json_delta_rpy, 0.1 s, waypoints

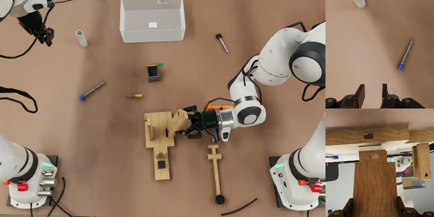R 169 -56 117, -11 99 -12, -99 -11 5, 65. L 426 446 332, 0 -1 -100, -42 -91 0, 30. Camera -239 -15 1154, 42 1 -91, 0 -100 -1

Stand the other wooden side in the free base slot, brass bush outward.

{"right": {"position": {"x": 5.6, "y": 7.9, "z": -0.1}, "rotation": {"roll": 2.5, "pitch": 3.9, "yaw": -1.0}, "grip": 0.29}, "left": {"position": {"x": 0.4, "y": 0.7, "z": 0.0}, "rotation": {"roll": -0.3, "pitch": -0.3, "yaw": 0.0}, "grip": 0.33}}
